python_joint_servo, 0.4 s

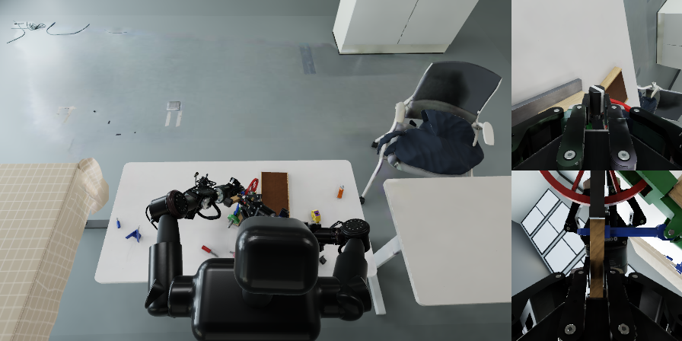R joints 57 -15 -5 88 29 -3 31, 416 68 196, 63 76 -18, -63 37 -68, 17. L joints -89 9 51 -62 -46 -11 -12, 520 75 95, 56 -51 -65, 60 -30 74, 19. Camera -134 13 1267, 54 -1 -84, 1 -100 2
right.servo_j([0.996, -0.263, -0.089, 1.530, 0.498, -0.059, 0.536])
right.gripper.move(0.017)
left.servo_j([-1.550, 0.165, 0.896, -1.084, -0.808, -0.197, -0.204])
left.gripper.move(0.019)

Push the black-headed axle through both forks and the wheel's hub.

right.servo_j([0.996, -0.263, -0.089, 1.531, 0.499, -0.059, 0.534])
right.gripper.move(0.000)
left.servo_j([-1.568, 0.153, 0.863, -1.020, -0.907, -0.231, -0.017])
left.gripper.move(0.000)
